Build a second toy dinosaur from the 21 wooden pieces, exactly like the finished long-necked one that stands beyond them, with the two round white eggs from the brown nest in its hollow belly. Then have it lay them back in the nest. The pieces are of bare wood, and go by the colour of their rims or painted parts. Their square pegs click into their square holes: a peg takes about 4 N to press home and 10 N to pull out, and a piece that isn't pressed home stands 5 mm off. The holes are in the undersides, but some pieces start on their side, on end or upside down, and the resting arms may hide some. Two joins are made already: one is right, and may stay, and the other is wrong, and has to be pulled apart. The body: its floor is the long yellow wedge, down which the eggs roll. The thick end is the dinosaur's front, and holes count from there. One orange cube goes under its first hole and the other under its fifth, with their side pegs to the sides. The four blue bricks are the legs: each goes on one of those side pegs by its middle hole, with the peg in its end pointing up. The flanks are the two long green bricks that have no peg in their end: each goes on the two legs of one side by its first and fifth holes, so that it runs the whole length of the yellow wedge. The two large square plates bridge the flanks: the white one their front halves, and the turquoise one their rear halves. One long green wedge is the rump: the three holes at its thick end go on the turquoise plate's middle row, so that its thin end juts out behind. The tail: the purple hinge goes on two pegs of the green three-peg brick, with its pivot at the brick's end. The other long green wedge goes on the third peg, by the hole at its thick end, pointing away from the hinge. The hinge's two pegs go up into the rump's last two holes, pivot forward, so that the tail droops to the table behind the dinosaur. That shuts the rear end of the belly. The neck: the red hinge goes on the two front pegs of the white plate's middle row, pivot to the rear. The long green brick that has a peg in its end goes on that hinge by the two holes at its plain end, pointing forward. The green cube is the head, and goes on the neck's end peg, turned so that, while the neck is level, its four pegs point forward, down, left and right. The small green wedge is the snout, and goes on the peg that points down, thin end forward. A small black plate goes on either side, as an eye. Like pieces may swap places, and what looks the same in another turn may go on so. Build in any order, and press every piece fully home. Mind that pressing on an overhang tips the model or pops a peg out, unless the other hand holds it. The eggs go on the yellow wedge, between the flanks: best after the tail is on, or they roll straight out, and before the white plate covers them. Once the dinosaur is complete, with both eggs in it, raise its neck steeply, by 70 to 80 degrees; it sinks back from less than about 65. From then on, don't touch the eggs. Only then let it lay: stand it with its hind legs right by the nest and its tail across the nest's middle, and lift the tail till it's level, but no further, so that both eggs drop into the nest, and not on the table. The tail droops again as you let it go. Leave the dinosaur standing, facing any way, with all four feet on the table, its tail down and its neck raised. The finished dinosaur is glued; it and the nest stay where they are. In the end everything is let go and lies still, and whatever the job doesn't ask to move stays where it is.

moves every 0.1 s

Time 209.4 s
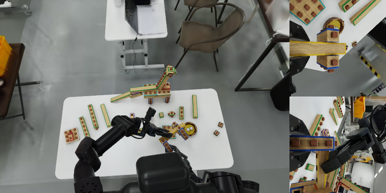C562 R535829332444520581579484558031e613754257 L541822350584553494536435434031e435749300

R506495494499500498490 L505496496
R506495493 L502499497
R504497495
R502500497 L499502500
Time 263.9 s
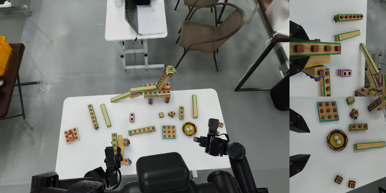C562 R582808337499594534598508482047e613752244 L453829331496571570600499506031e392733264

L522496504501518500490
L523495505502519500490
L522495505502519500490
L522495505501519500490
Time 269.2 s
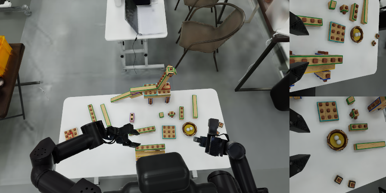C562 R582808337499594534598508482047e613752244 L491816343564577504510497400057e396721290

L492497538501497507500e510502513
L491501538500497507500e513504514
L496501523500498503500
L497512516500498503500
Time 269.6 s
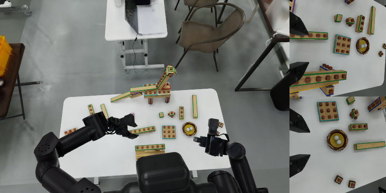C562 R582808337499594534598508482047e613752244 L487817355558581506513498401057e400722295

L495524518500498504500
L494530521500498505500
L497520510499499503500
L498523505499499502500
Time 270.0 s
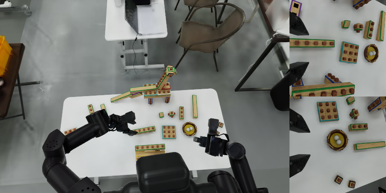C562 R582808337499594534598508482047e613752244 L485825362554584508516499401057e406725299

L498531507
L497537506499499503500
L498526502
L500520501
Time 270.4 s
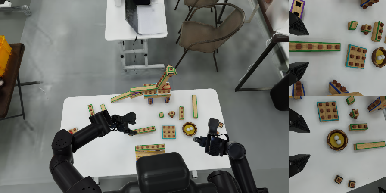C562 R582808337499594534598508482047e613752244 L484836365552585508517499401057e412730301

L498520501
L498521499
L499518498
L500514499499500501500
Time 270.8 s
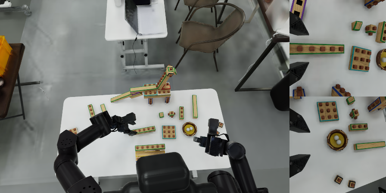C562 R582808337499594534598508482047e613752244 L484842366551585508518499402057e416734302

L500511499
L500510499
L499510498
L499510498
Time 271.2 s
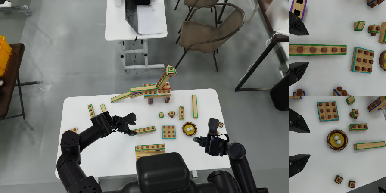C562 R582808337499594534598508482047e613752244 L484845367551586508518499402057e418735303

L499510498500500501500
L499507498
L500504497
L500502498
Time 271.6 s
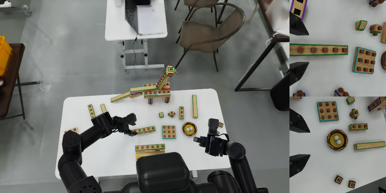C562 R582808337499594534598508482047e613752244 L484847367550586508518499402057e419736303

L500502498
L500502498
L499502498
L499502498
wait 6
L506510500
L510519501
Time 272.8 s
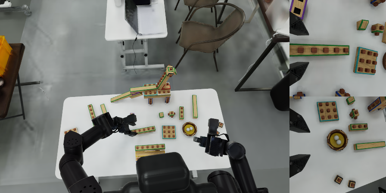C562 R582808337499594534598508482047e613752244 L484850367550586509518500402057e421738303

L514521499500501501500
L511517499
L509512499
L506510499
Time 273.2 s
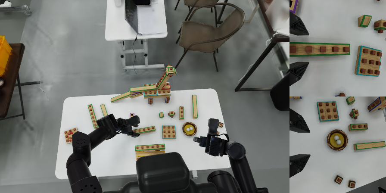C562 R582808337499594534598508482047e613752244 L488856367549587509517500401057e429742304

L506509499
L506507500
L505506500
L505506501
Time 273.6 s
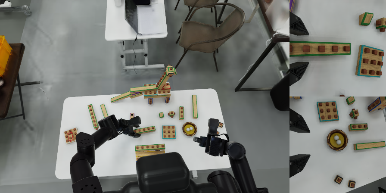C562 R582808337499594534598508482047e613752244 L490859367549587508517500401057e433744304

L505506501
L505505500
L503502500500500500460
L502500500500500500460
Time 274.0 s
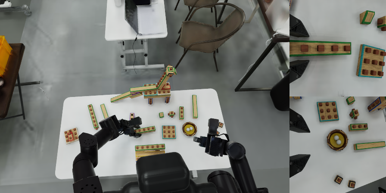C562 R582808337499594534598508482047e613752244 L491861367549587508517500401040e435745304

L502499501500500500460
L501499501500500499470
L501499501500500499470
L501499501500500500470
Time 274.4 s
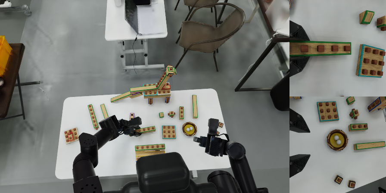C562 R582808337499594534598508482047e613752244 L491861367550586508517500401031e436745304

hold
hold
hold
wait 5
L501479499
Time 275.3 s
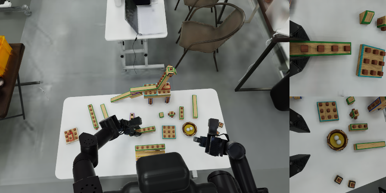C562 R582808337499594534598508482047e613752244 L491860366549587508517499401031e433744304

L502458497
L501443496
L500440492
L502441486500502499490
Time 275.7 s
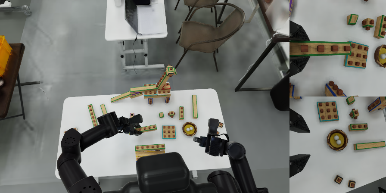C562 R582808337499594534598508482047e613752244 L492839362549587507516499401031e417733303

L504441484
L507451473501502500490e470482488
L510459462501503500490e474488484
L511477457500503499490
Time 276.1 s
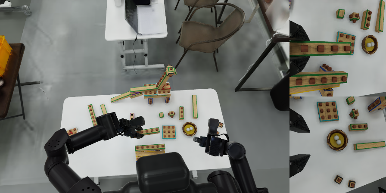C562 R582808337499594534598508482047e613752244 L496821351549587506513500401031e406726299

L509491461500503499490
L507498462
L505500472
L505502471499502500490
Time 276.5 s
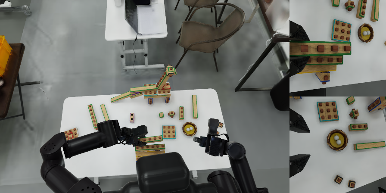C562 R582808337499594534598508482047e613752244 L499819339550587506511500401031e403726296

L506504468499503501490
L508505460499503500490
L505504472
L504511473498502500490
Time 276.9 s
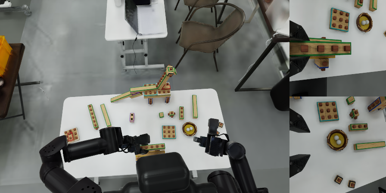C562 R582808337499594534598508482047e613752244 L502820327550587504507500400031e402728293

L504515475
L506516472e502514491
L505513476499502500490e502512491
L504509482
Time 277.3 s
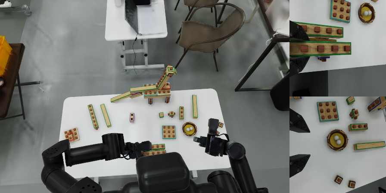C562 R582808337499594534598508482047e613752244 L504825319550587503505500400031e403731291

L502509490
L501511493
L500511495
L500510495
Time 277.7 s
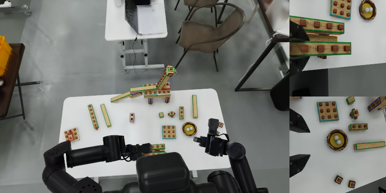C562 R582808337499594534598508482047e613752244 L505829317550587502505500400031e403733290

L500509496
L500509495
L501509496
L500508496
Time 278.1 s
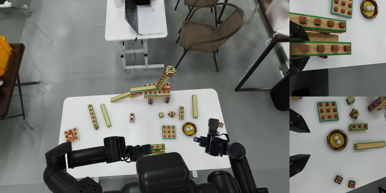C562 R582808337499594534598508482047e613752244 L505831317550587502505500400031e404734290

L500504497
L500502497
L500502498
L499502498
L499502498
L499502498
L499502498
L499501498
L500501498
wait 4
L499501499
L498501500
L498502500
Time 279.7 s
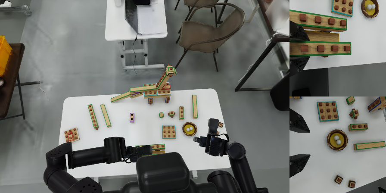C562 R582808337499594534598508482047e613752244 L505832316550587502505499400031e404735290

L498503501
L499503500
L500502500
L501502499
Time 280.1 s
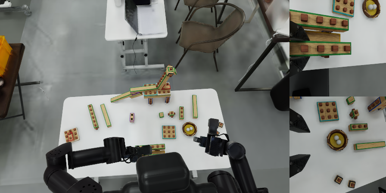C562 R582808337499594534598508482047e613752244 L505833316550587502505499400031e404735290

L501502500
L500502500
L500502500
L500502499
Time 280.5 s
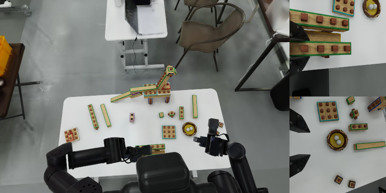C562 R582808337499594534598508482047e613752244 L505834316550587502505499400031e405735290

L500502500
L500502500
L500503500
hold
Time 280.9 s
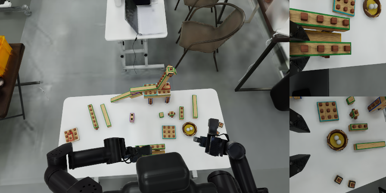C562 R582808337499594534598508482047e613752244 L505835316550587502505499400031e405735290

hold
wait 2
L498503499
L497505499500500501490
L496507499
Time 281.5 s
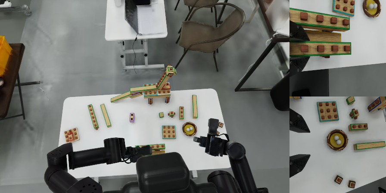C562 R582808337499594534598508482047e613752244 L505836316550587502505500400031e405736290

L496508499
L494508498
L493508498499500502490
L493508498
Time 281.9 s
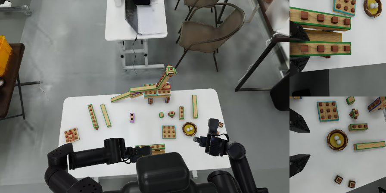C562 R582808337499594534598508482047e613752244 L505837316550587502505500400031e405736290

L492509498499499503490
L500500500500500500490
L500500500
hold
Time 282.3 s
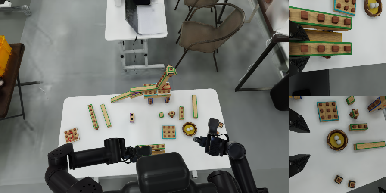C562 R582808337499594534598508482047e613753245 L504837316550587502504499400031e405736290

hold
hold
R491509507499499499500 L500500500500500500514
R482519514499498499500 L500500499500500500512
R479519515499497500500 L500500499500500500510
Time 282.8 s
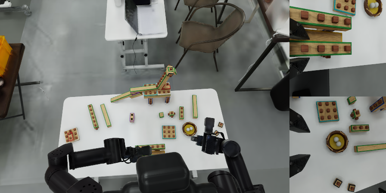C562 R579812340500594534598506483047e611754248 L504837316550587502504499400038e405736290

R478519515499497500540e496505521 L493488499
R477521517499497499540e495506524 L487476500
R476523517498497499540 L482470503
R484513512499498500530 L489480504
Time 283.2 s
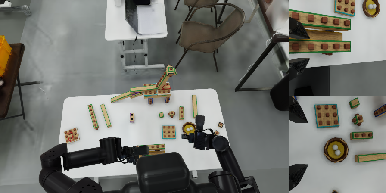C562 R570821346500595531599505487089e607758257 L500829315550587501504499400042e400731287

R484513513500498500519 L484483506500496499500
R482519516499498499510 L477480505499494499500
R475523517498497500500 L470476508499493499500
R484512513 L482484506500495499500
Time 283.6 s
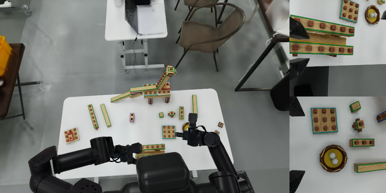C562 R563828351500595530599504489103e602760264 L492822316551586503511497401042e393724281

R484513512499498500500 L480490508500493498500
R481519515499498499500 L475490507499490496500
R474523517499497500500 L464492508498487497500
R484512512 L477495505499492499500
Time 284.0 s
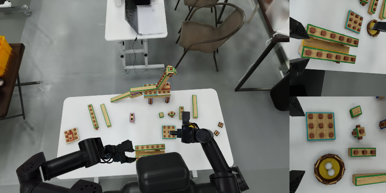C562 R556836356500596529600503492103e596762271 L482819318554583508524494403042e387718273

R485513512499498499500 L478495505499492499500
R482519516 L476492507498489497500
R474523518498497500500 L466493508498487497500
R484512512 L478497506499492499500
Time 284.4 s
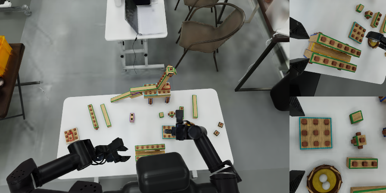C562 R549843361500596527600502495103e590762278 L473816320556581514536491407042e384713266

R485511513500498499500 L477497505498492499500
R482519516500498499500 L474493507498490497500
R475523516498497499500 L465494509498487497500
R485512512 L464493508498486497500
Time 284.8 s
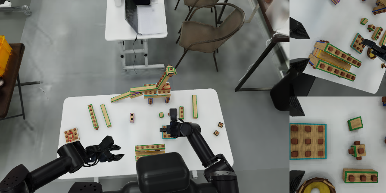C562 R542851366501597525600500498103e584762285 L463814322558579520549486414042e381708260

R493501506 L462492508497486497500
R500499502e507497504 L466493507498488498500
Re508496504 L467493508498488498500
R504501501 L468493507498487497500
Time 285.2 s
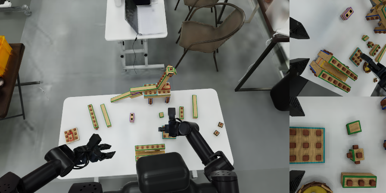C562 R541851367500597525600500498103e584761288 L450810325557577528563481424042e380702253

R502500501 L468495506498488497500
L480498502498493498500
L484498502498495499500
L486496503499495499500
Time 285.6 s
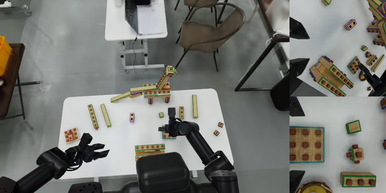C562 R541851367501597525600500498103e584760288 L443809326557576531569477431042e380699250

L484496504499494499500
L487497503499495499500
Re506497502 L490498502500496499500
Re507497503 L492498502500497499500
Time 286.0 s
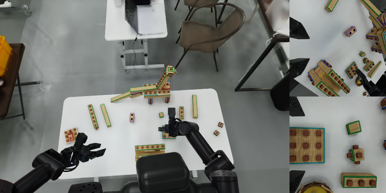C562 R541851367500597525600500498103e585760288 L438808327556575535573476436042e380697248

R503500501 L492498501499497499500
L492498501499497499500
L492498502499497500500
L494499502
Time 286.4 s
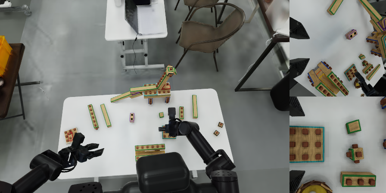C562 R541851367501597525600500498103e586760289 L435808327555575536575474440042e380696247

L497499502
L498498502
L499498502
L499498502
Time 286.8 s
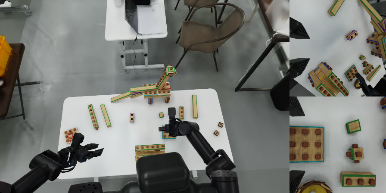C562 R541851367501597525600500498103e586760289 L434808327555575536575474440042e380696247

L500498502
L500498502
L500498502
L500498502
L500498502
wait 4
R500512503
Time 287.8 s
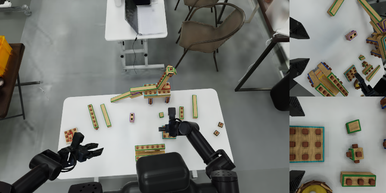C562 R542851367501597525600500498103e586759289 L434807327555575536576474440042e380696247

R501521506501500501500
R500522505
R500517504
R498512503
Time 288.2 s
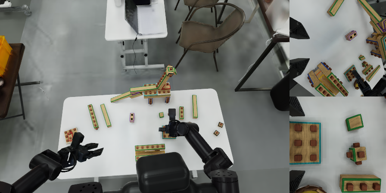C562 R542859369500597526600501498103e583759292 L434807327555575536576474440042e380696247

R499510503
R498509503
R498507503
R498506503
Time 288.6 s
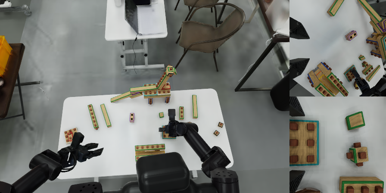C562 R542863370500597526600500498103e581758293 L434807327555575536576474440042e380696247

R498507502
R498507502
R498505501e500496507
R498502501500500500460e502496506
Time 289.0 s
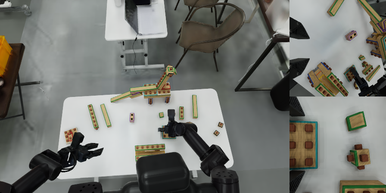C562 R541865371499597526600501498102e580758295 L434807327555575536576474440042e380696247

R503500502500499499460
R501500501500500500460
R500500500500500500460
R499500499500500500460
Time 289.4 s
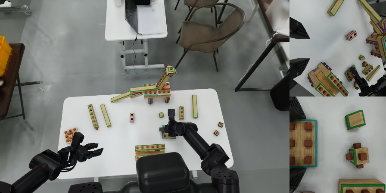C562 R542865371500597526600501498095e580757296 L434807327555575536576474440042e380696247

R499500499500500500460
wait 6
R499481500
R499462499
R498449499
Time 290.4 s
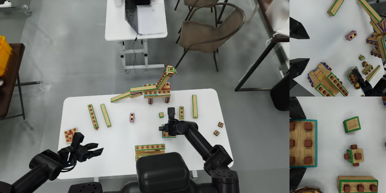C562 R541855370500597526600500498095e585757294 L434807327555575536576474440042e380696247

R498448495
R496447493
R496447493500499501490
R494448490
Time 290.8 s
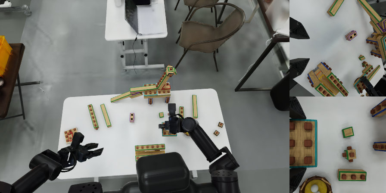C562 R539833367500597525600501498095e590758290 L434807327555575536576474440042e380696247

R493448488
R486456477501498500490
R481462470
R478479466500498501490
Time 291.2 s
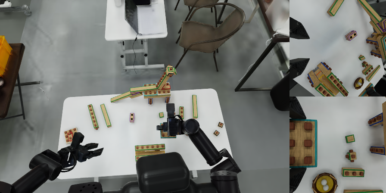C562 R534816357499597526600501499095e592759285 L434807327555575536576474440042e380696247

R479493467499497501490
R484499466499497499490e526486505
R484500469500497499490
R482503469500497499490
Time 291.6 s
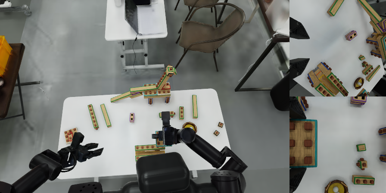C562 R527815344498597524600501502095e599756285 L434807327555575536576474440042e380696247

R482505468
R485512473500497499490
R489516480501497500490
R491517483
